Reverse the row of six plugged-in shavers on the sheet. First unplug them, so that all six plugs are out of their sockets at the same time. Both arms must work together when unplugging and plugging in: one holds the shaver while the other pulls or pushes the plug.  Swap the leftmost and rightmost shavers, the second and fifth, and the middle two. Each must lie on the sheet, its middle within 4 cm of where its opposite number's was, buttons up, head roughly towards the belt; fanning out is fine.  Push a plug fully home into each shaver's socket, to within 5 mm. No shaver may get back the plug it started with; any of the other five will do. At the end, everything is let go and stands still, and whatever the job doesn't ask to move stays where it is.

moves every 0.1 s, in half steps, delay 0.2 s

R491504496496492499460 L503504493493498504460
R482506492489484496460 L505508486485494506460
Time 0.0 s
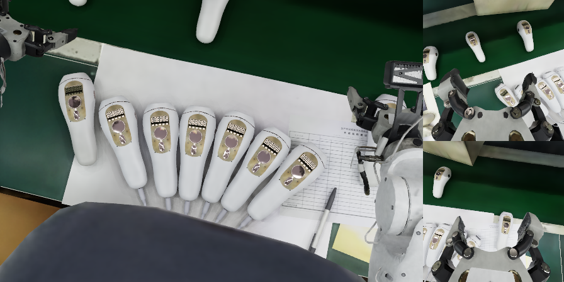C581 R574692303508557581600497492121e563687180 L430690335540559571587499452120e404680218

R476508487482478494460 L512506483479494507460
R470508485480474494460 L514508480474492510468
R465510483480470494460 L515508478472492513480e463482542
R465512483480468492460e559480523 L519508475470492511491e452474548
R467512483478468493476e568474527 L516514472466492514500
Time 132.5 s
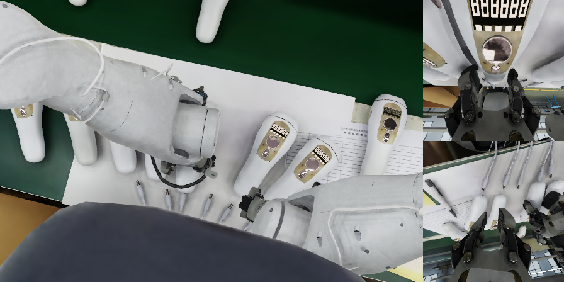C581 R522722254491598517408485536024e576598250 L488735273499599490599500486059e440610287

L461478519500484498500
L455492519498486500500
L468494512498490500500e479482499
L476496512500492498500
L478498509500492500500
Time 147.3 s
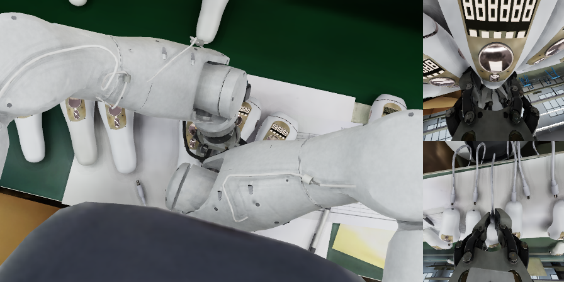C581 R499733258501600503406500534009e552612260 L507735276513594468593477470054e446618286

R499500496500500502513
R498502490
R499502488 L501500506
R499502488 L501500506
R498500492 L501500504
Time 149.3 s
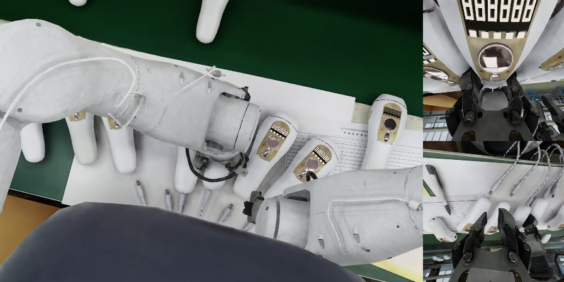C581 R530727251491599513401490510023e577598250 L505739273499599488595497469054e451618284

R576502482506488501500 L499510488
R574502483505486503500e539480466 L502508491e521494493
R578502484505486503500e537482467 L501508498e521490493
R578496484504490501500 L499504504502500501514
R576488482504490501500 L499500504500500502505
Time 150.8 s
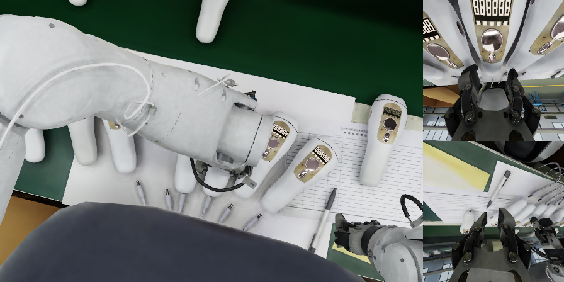C581 R562722244484597518402486490023e589583235 L507730271496599490594500465059e457609282

L536494498500508498500
L532498497498508499500
L528500496498508500500
L521504495
L516504496500504500500e505516497
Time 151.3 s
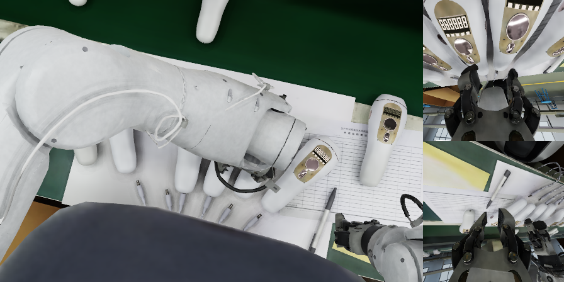C581 R561722244484597518402486490023e589583235 L517728270495599490590500456059e464609279

L514504497e502516500
L515502492498504499500
L515502494
L515502494498504500500
L509502496
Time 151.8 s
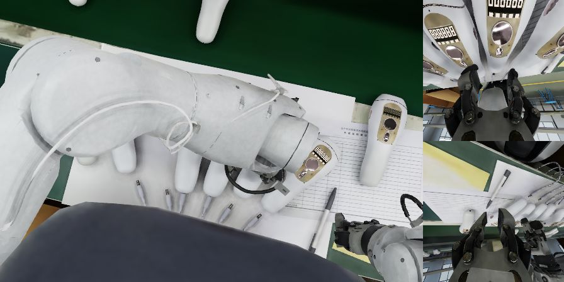C581 R561722244484597518402486490023e589583235 L520729270495599490588500453059e467611277

L503502497
Le493510506
Le493510506
L501500494
hold
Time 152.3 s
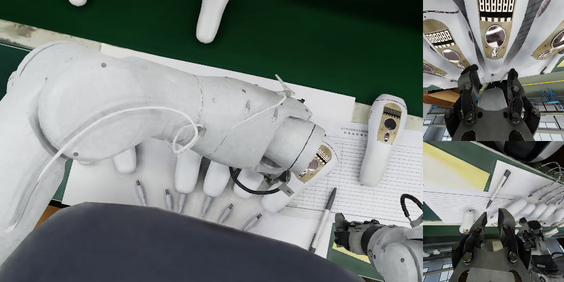C581 R561722244484597518402486490023e589583235 L521729270495599490588500452059e468612277

hold
hold
hold
hold
hold
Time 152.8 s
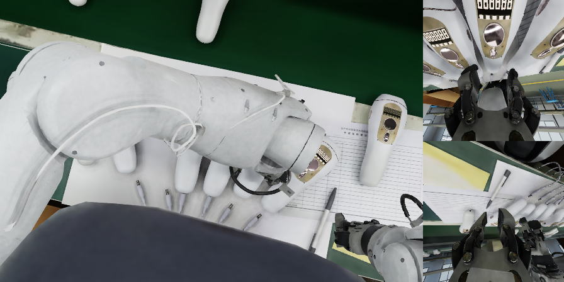C581 R561722244484597518402486490023e589583235 L522729269495599490588500452059e467614277

L500512500
L500526500498498500500
L500536500
L502540500498496500500
L501538498e496546499
L501534498500496500500e494544499
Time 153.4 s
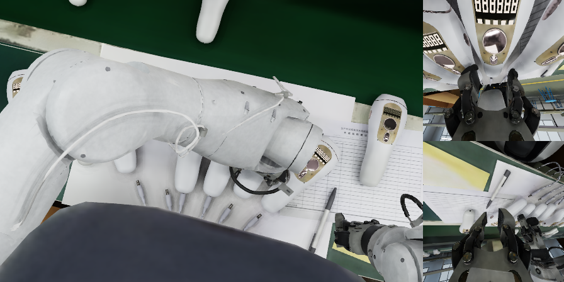C581 R561722244484597518402486490023e589583235 L522736270495599489588499453059e468619276

L505526495
L503522497
L502512500500498500481
L500506500500500500481
L500502502500500500487
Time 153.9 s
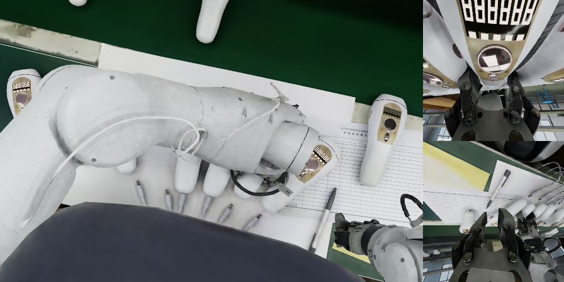C581 R561722244484597518402486490023e589583235 L522741269495599488590499456054e468625275

L500502502500500500487
L500502502502500500487
hold
hold
L500480502
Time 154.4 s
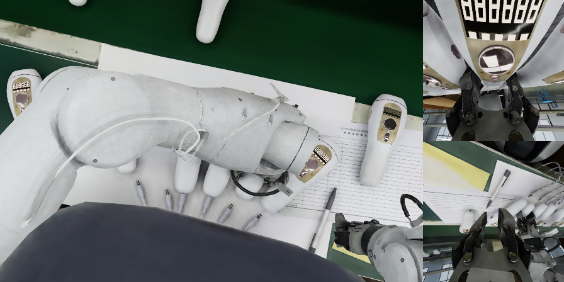C581 R561722244484597518402486490023e589583235 L522741269495599488590499456054e467624276

L500458502
L501436504
L501426506e474454520
L501442504e479466515
R472502502 L483452506497494497490
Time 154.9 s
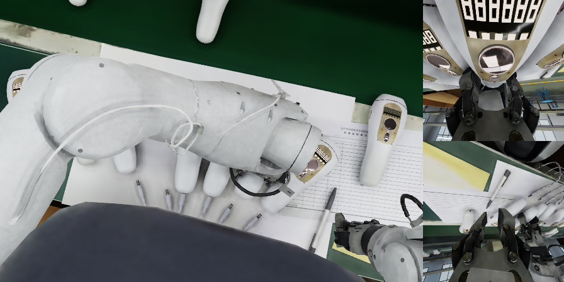C581 R561722244484597518402486490023e588584236 L521730269495599489590500456054e462617279

R444506505497500497500 L461452509495488495490
R425508503495498497500 L444464517495482495490
R421510504496496499500 L440480514494482493490
R421510504496496499500 L435490513492482494490e435468519
R447506502 L461492509495488495490e471464507
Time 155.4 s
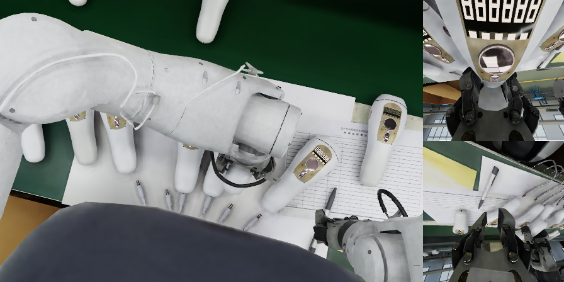C581 R550723246487598516401489491023e585587240 L511723271500599484594495466054e451611284

R446506506500496498500 L457494516500488498490
R440510508497498497500 L446494515497484495490
R421510506498498499500 L432494516493482496490
R448508504 L455494510495488497490
R445508503498496499500 L455494510497486497490
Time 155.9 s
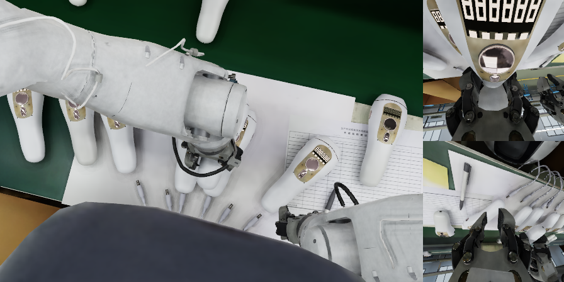C581 R535725247490599514401491490023e579593247 L498721274507598480597489480054e436606287

R438510506 L447492512494484493490e440480500
R420508509498498499500 L432494518493480496490e429480496
R448506504 L454496513497488497490
R446506506498498499500 L459498510497488497490
R440510506497498497500 L453498511495486495490
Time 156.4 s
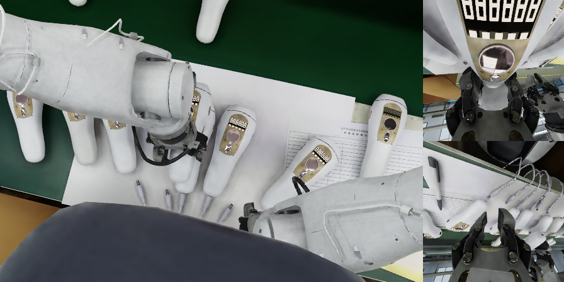C581 R519727249492599512401493489023e569600254 L485720277514596476599484494054e420603287

R422510508498496499500 L442500516495482495490
R449508502 L462500511497488497490
R448508504498498499500 L477512505498494499490
R437510504495500495500 L485524506498496499490
R422508508 L479534505498494499490
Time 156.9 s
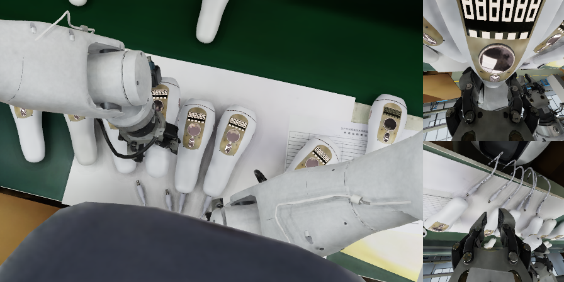C581 R507729250494599509401496488023e560605257 L476721279519595475598481503054e411604286

R448506504 L486522503e483522498
R449508502498498499500e446506505 L494526501e492526500
R439510504497498495500e433512503 L502532501
R428508509497498497500 L502536500
R448506504 L502524501
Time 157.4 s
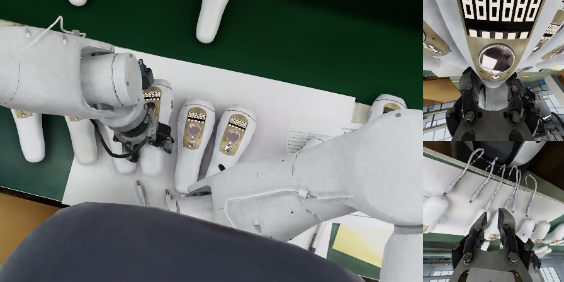C581 R491730252497600507401498488023e548609259 L473729279520595474598481506054e409609286

R461512501498498499500 L500518502
R467516501 L500514502
R469516501 L500512500
R475514500 L502510501
R481512498500500498500 L502508501
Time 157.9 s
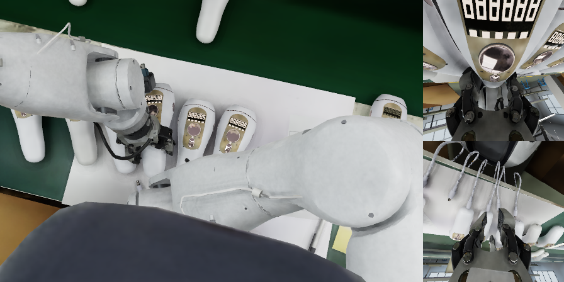C581 R481733254498600505401499487023e538613259 L473734279520595474598481506054e411612286

R489508498 L500506502
R493510497
R497512497
R499516496
R500516498
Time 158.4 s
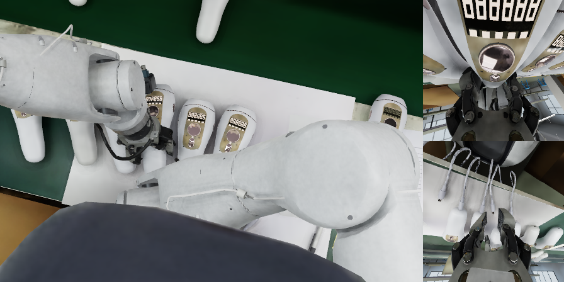C581 R478735254499600505401499487023e535616259 L473735279520595474598481506054e411613287

R500516498
R500510498e504516501
R500504498e506512501
hold
hold
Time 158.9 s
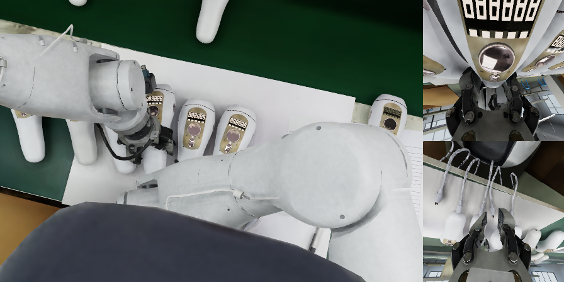C581 R478738253499600505401500487023e534618259 L473735279520595474598481506054e411613287

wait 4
R501508498498494499500
R503518497496490499500
R503524497496490499500
R503524495498492499500
R501520496e504524499
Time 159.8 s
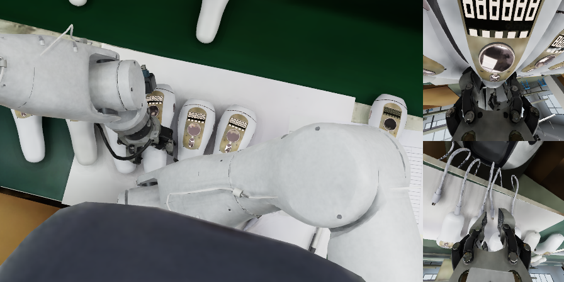C581 R479741253499600503402500482023e534620259 L473735279520595475598481506054e411613287

R501516496e508526500
R499508496498502500477
R499502496500502500477
R500500498500500500487
R500502498498500500493
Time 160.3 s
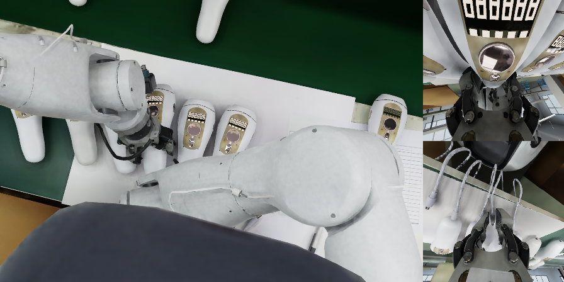C581 R479743253499600503402500481009e534623259 L473735279520595475598481506054e411613287

R500500498498500500493
R500500500500500500493
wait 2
R498488500
R496476499498504500493
R482464502492512500493
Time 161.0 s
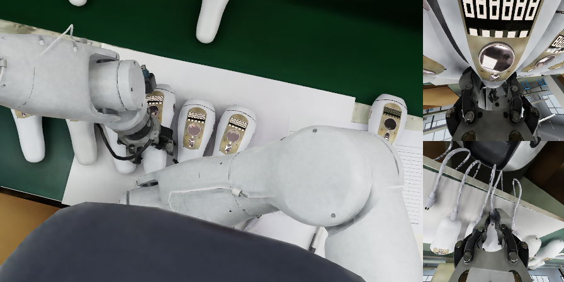C581 R478742253499600502402500481009e534623259 L473735279520595475598481506054e411613287

R471460507487520499493
R466462512488522501493
R469468507490518500493
R482482504494510499493
R490494502e489490498
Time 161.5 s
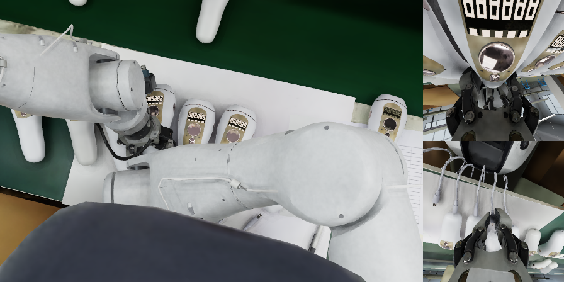C581 R473734254500600492400500496009e534621259 L473735279520595475598481506054e411613287

Re491490498
hold
hold
hold
hold
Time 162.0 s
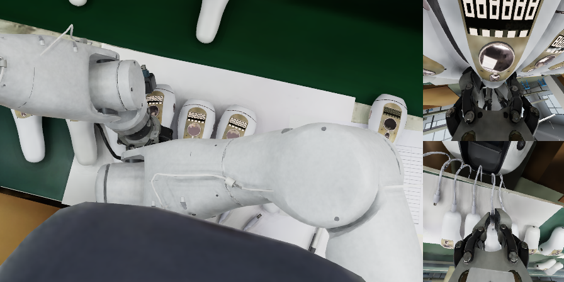C581 R472734254500600492400500497009e533620259 L473735279520595475598481506054e411613287

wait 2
R499494506500502500492
R497490513500506500492
R497492515
R499496513
R502498508e491488498
R501500506e491488498
R503500503
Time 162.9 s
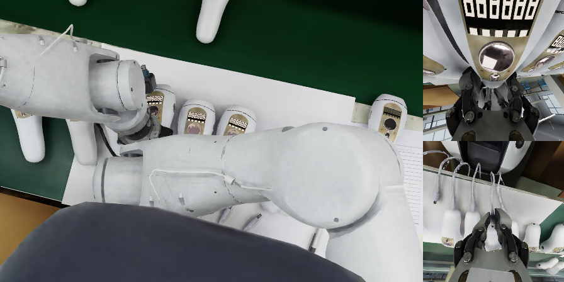C581 R472732256499600492400499500009e533618259 L473735279520595475598481506054e411613287

hold
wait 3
R500500502
R499500504
R499502506
R500504508
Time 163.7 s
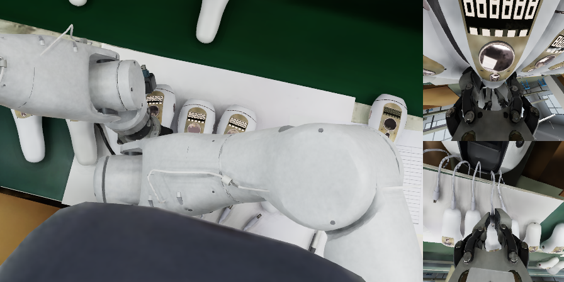C581 R472732257500600492400500500009e532617259 L473735279520595475598481506054e411613287

R499504506
R499502502
R499502502
R500502502
hold
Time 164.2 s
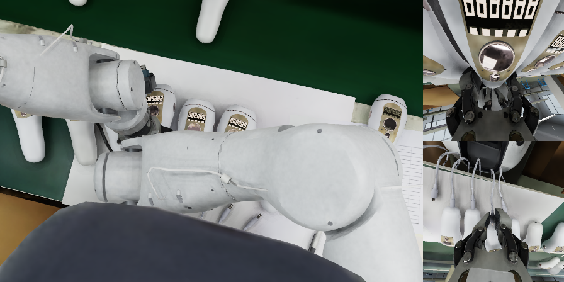C581 R472733258500600492400500500009e532617259 L473735279520595475598481506054e411613287

R499500504
R499500504
R499500504
hold
hold
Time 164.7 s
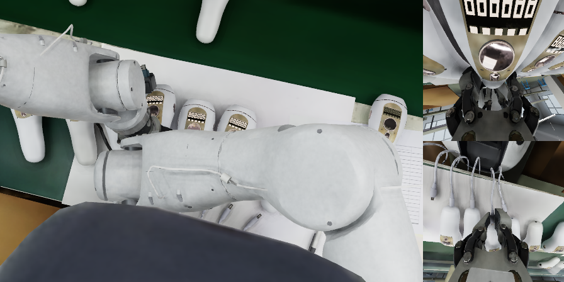C581 R472733259500600492400500500009e532617259 L473735280520595475598481506054e411613287

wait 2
R501500504
R501500506
R500498510
R501498512
R499500515
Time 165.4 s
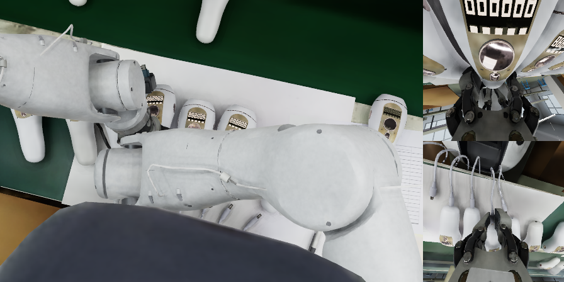C581 R472733259500600491400500499009e532617259 L473735280520595475598481506054e411613287

R500500516
R501500514
R501500512
R501500512
R501500512
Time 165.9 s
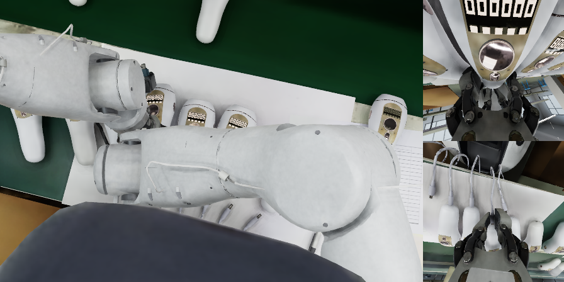C581 R472733259500600490400500499009e531617259 L473735280520595475598481506054e411613287

R501500512
R501500512
R500500510
R501500504
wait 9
R500500500
R501500498
R501498498500500500517
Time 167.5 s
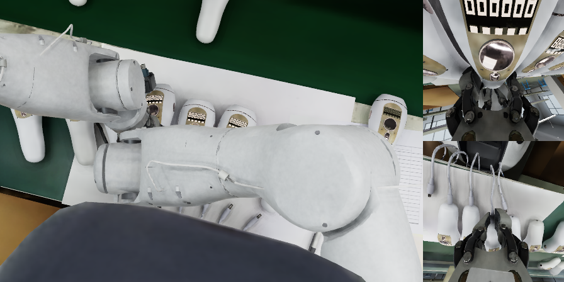C581 R472733260500600491400500499009e531617259 L473735280520595475598481506054e411613287

R501498498498500500516
R500498500498500500513
L499500504
L499500504
hold
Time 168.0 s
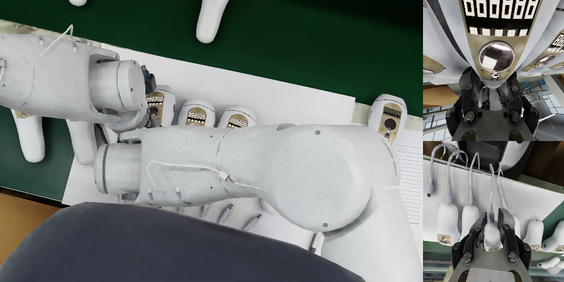C581 R471733261499600492400499499023e532617259 L473735279520594474598481506054e411613287

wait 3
R503484497
R504468499
R522464497502508501500
R539468491505516503500
R560484484505520503500 L500504498505498505490
R567496480507524503500e556470501 L498508492509498512490
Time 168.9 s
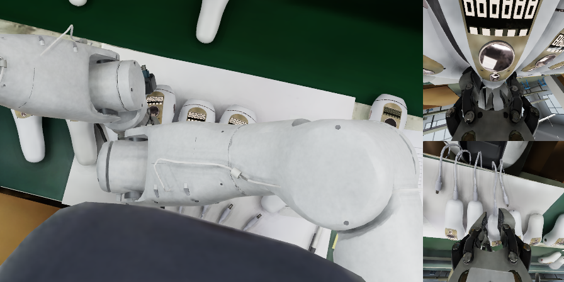C581 R476727261499600494400499505024e537613259 L473735279520595474598481506054e412614287

R559502482504520501500e538472497 L503506485507500511490
R564502485504518501500 L504510481509500512490
R569504486507524503500 L501516479514498517490
R565506481504522501500 L503514477512500516490
R563504479504520501500 L504512481507500511490
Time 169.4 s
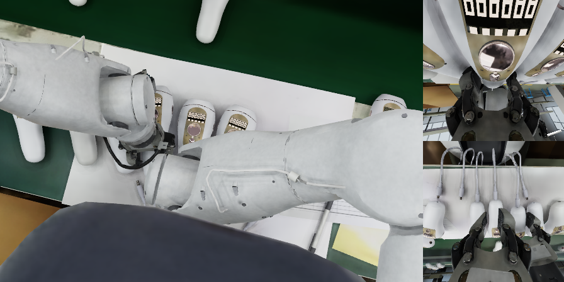C581 R492727259495600502404495526024e551608259 L472737278508599485599493508054e415615287

R570504482507522503500 L503514487506500509490
R564504483504522501500 L501512487504500507490
R565504481502522501500 L502510489e528496504
R568504482505524503500 L501510496e528490504
R566506483504520501500 L497508505
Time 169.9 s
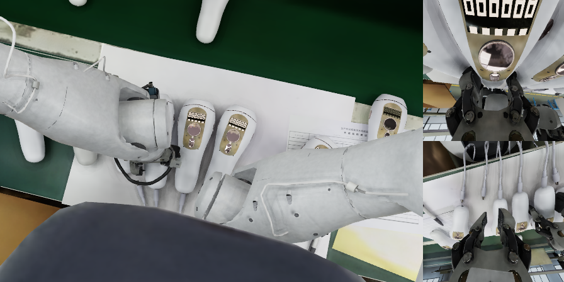C581 R510728256494599510412490546024e567606256 L473740274502599489600499508054e420617288

R561496482504518501500 L497504505502500501514
R566484483507520503500e570494467 L500502500500500500505
R550486484504514501500e557496472
R533480484500508500500 Le513490501
R528468489 Le515490503
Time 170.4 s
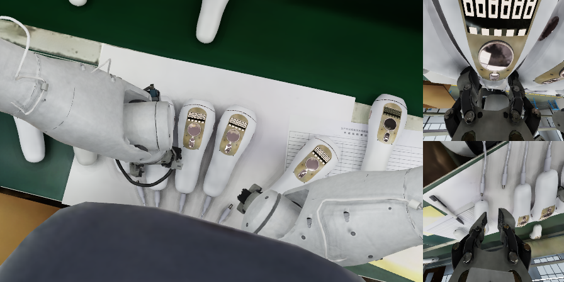C581 R524726254495599515419487558024e579604251 L473741274501599490600500507060e422616288

R519478493 L497486503
R505492497 L498470500
R499500494 L498452500
R499500494 L500440502
R499500494 L482450512500494500500
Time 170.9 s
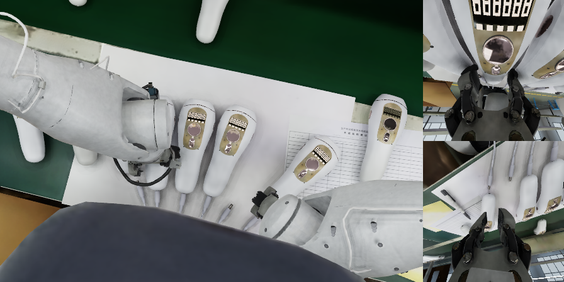C581 R527722253495599516420486559024e584601247 L472735275501599490600500507059e420611288

R499500494 L465464518500490498500
R499500496 L452484522498488500500
L454496521498488500500e476476493
L461502517500488500500e484482493
L467502516500490500500
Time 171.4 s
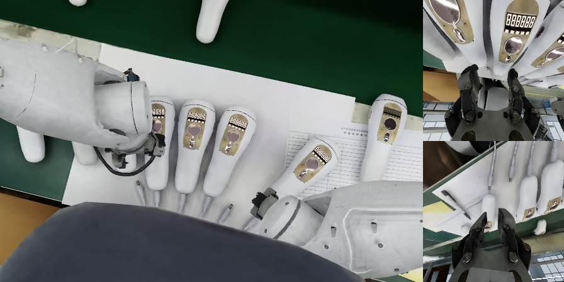C581 R527722253495599516420486559024e584601247 L464728279502599489599500515059e413604287

L479502509498494500500
L483502508498496500500
L484502510500496500500
L483502508
L487502507500496498500
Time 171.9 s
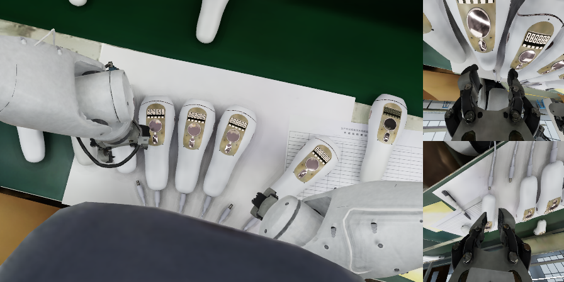C581 R527722252495599516420486559024e584601247 L458729282502599489598500520059e410602285

L489502507500494498500
L487500507
L487500507500496500500
L493500504
hold
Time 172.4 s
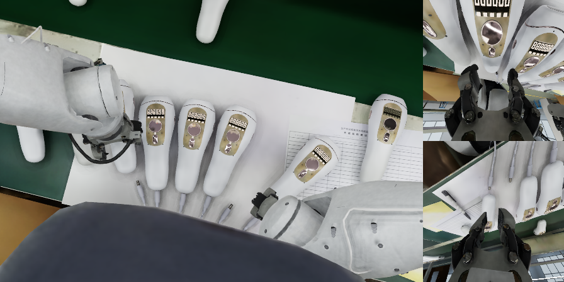C581 R527722252495599516420486559024e584601247 L455729283503599489597500523059e407602285

hold
hold
L500514500
L500528500
L495538497498504500500
